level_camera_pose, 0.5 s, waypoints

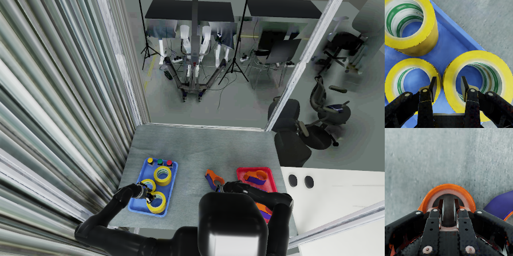R 169 1238 406, -29 96 0, -3 -1 100, 19. L -227 1199 425, 35 90 25, 57 1 -82, 44. Camera 1284, 1 78 62, 100 -2 0
R542809351471596500497499600019 L443800356535590525557501418044

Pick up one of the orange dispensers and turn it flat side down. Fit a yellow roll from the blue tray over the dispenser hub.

R541812351470595499497500600072 L443802356535590525557500418000
